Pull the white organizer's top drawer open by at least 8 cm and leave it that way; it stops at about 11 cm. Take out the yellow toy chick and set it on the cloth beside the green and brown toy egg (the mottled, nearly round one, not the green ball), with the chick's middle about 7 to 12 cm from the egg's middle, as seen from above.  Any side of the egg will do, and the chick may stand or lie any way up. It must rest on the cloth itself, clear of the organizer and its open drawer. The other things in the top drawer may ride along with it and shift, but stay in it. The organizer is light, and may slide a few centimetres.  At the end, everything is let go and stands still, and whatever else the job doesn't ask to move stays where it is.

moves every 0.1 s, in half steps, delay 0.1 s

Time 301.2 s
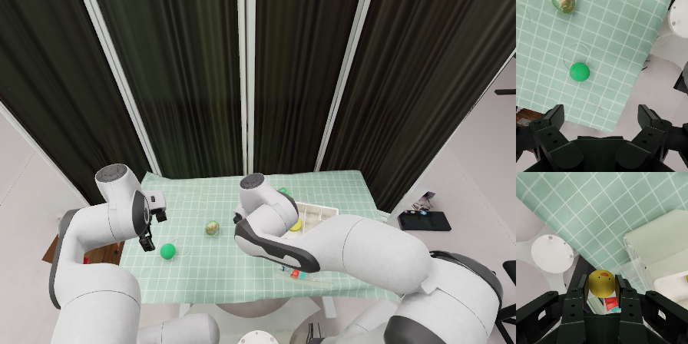C549 R506725355517598489563498578031e568616278 L411707354499600502538502407085e451624241

R433542552504506500490 L494496496
R429548558504506500490 L496496498
R441540547504506500490 L498498498
R439544551504506498490
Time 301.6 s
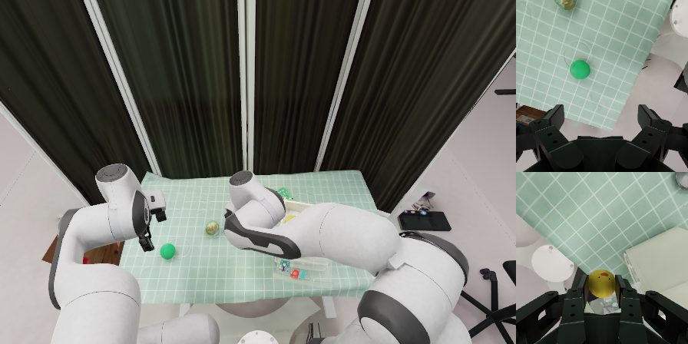C549 R500730361517598488563499578031e561616286 L411707354497600502539503408085e451624241

R437546555506506498490
R430550562506506500490
R443540551506506500490
R441544553506506498490
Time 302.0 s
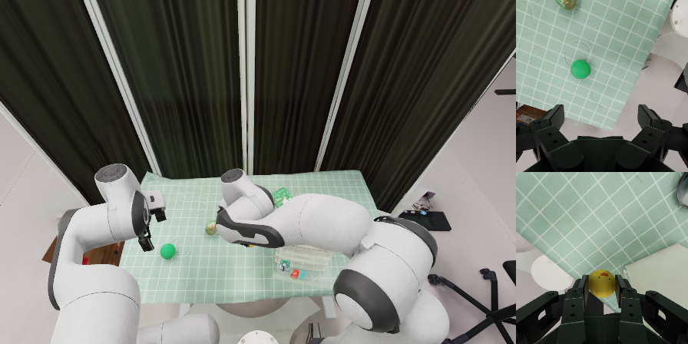C549 R492737368517598487563499578031e553619297 L410707354497600502539503408085e451624240

R437546557506506498490
R430548564508506498490
R443538553508506498490
R441542555508506498490
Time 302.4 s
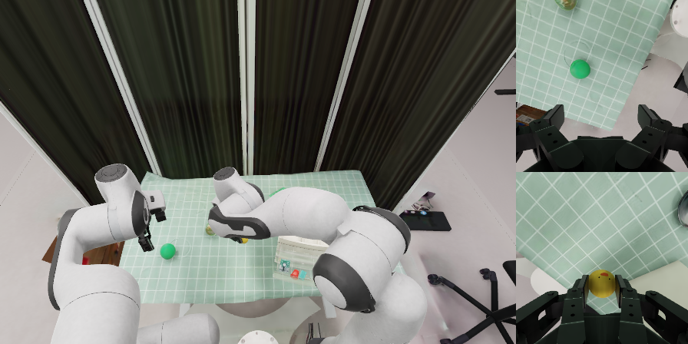C549 R485744375516598487563500577031e546624305 L410707354498600502539503408085e451624240

R439546559508504498490
R432550566508504498490
R443540555508504498490
R447550553508504498490
